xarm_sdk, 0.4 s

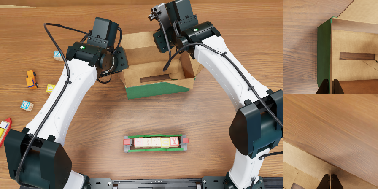R 483 -22 192, 52 34 -78, 54 -84 0, 0. L 387 121 182, 38 -17 -91, 18 -95 25, 3. Camera 37 37 882, 33 1 -94, -2 -100 -1
right.set_servo_cartesian([482.9, -21.5, 192.0, -179.6, -38.5, 32.4])
right.set_gripper_position(0)
left.set_servo_cartesian([387.0, 120.6, 181.6, 164.6, -19.3, 15.7])
left.set_gripper_position(23)

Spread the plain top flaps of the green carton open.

right.set_servo_cartesian([471.2, -27.9, 229.9, -179.9, -39.9, 32.4])
left.set_servo_cartesian([387.0, 120.6, 181.8, 164.6, -19.4, 15.7])
left.set_gripper_position(305)
